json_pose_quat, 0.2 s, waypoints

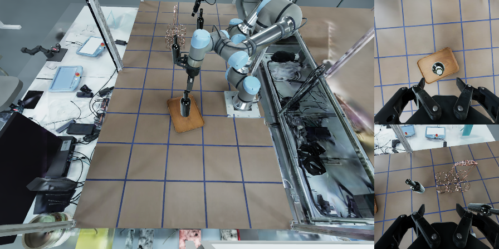R 396 -243 352, 38 -4 -92, -12 -99 0, 88. L 425 472 302, 13 -2 -99, -8 -100 1, 87. Camera 449 1135 1019, -2 -49 -87, -100 -1 3
{"right": {"position": [0.396, -0.243, 0.352], "rotation": [0.010, 0.979, -0.061, 0.194], "gripper": 0.088}, "left": {"position": [0.425, 0.472, 0.302], "rotation": [0.006, 0.997, -0.042, 0.067], "gripper": 0.087}}

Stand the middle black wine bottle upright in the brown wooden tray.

{"right": {"rotation": [0.009, 0.980, -0.055, 0.191], "gripper": 0.087}, "left": {"position": [0.421, 0.472, 0.334], "rotation": [0.004, 0.997, -0.044, 0.067], "gripper": 0.088}}
